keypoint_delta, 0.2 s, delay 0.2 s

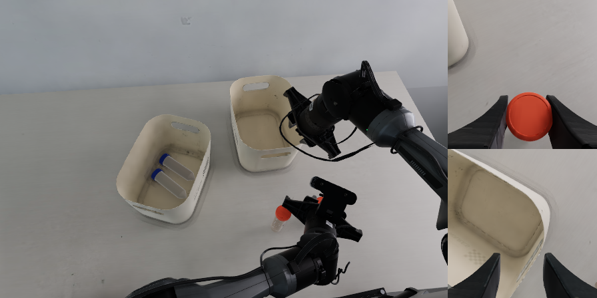R 173 527 370, -7 94 34, 54 32 -78, 38. L 226 626 232, 34 67 66, 88 1 -47, 34. Camera 733, 0 85 52, 100 0 0

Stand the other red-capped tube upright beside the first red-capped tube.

R489506499516506493500500492 L502507498471498518530499486
